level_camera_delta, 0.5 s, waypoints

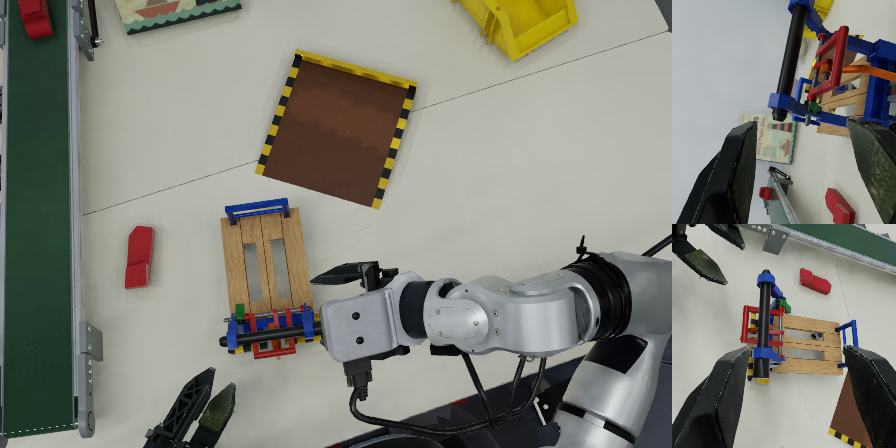R -10 695 160, -76 64 13, -16 -38 91, 54. L -124 790 102, 45 2 89, 27 95 -16, 51. Camera 947, 0 94 34, 100 0 0

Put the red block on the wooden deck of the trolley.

R475518490543498510501 L480493509484472468501
